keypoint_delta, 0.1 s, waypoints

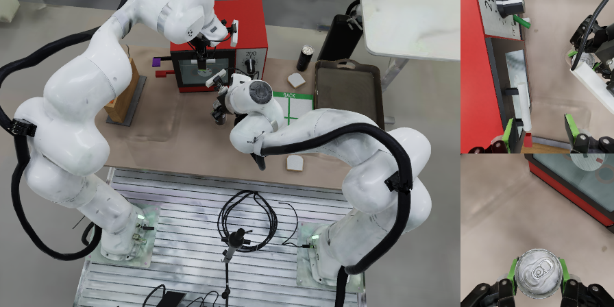R -19 1050 629, -34 87 36, 72 0 69, 53. L -79 876 719, 0 100 9, 7 9 -99, 64. Camera 1170, 2 92 39, 100 -2 0

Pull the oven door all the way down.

R526468495531502525472502470 L500500501501500498501501498
